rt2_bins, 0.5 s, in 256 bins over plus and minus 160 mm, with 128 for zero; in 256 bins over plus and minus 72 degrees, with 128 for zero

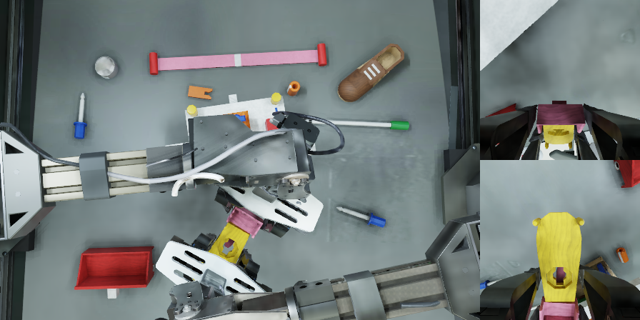R -72 20 122, 20 -10 -97, 51 86 2, 42. L -21 -12 140, -30 18 -94, -49 -87 -1, 48. Camera 24 -4 714, 7 0 -100, 0 -100 -1

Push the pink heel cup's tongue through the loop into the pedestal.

0 129 128 127 128 128 128 255 132 125 130 129 128 127 239
